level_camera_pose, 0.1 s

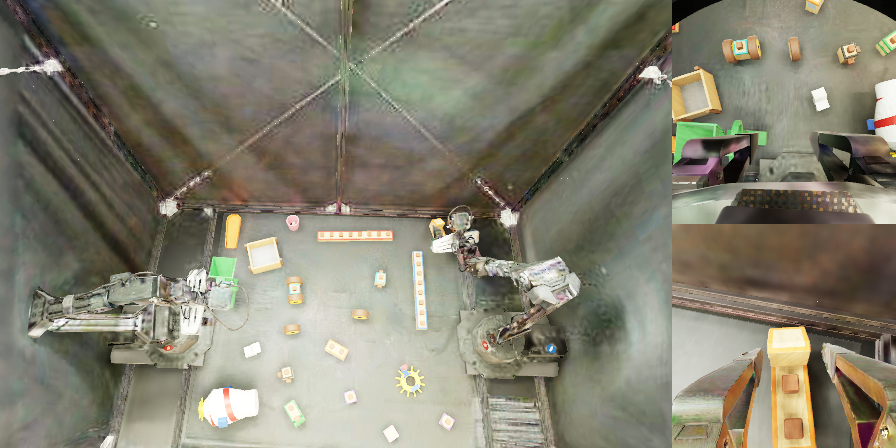R 367 1185 575, -21 52 83, 97 -1 25, 44. L -294 1030 257, 35 94 5, -1 6 -100, 51. Camera 1244, 1 90 44, 100 -2 0
R592796394479552583597499525044 L427758314535594505499506400051

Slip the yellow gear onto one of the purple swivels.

R591793388477554581596501526044 L426758314535594505499506400052
